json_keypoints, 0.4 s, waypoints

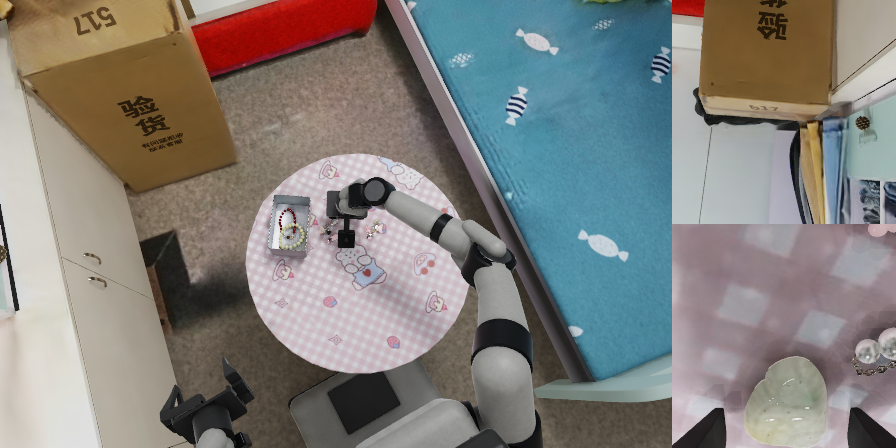R 538 -173 19, 16 -9 -98, 50 87 0, 44. L 281 259 378, 78 -1 -62, -3 100 -4, 89. Camera 159 65 1291, 27 -15 -95, -48 -88 0
{"right": {"points": [518.9, -162.5, 137.0, 521.7, -200.7, 18.9, 553.4, -145.7, 19.0]}, "left": {"points": [186.9, 259.5, 452.0, 279.6, 313.4, 375.3, 282.4, 204.4, 379.8]}}

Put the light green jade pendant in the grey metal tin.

{"right": {"points": [518.7, -163.0, 132.6, 526.5, -192.2, 14.5, 548.2, -154.6, 14.6]}}
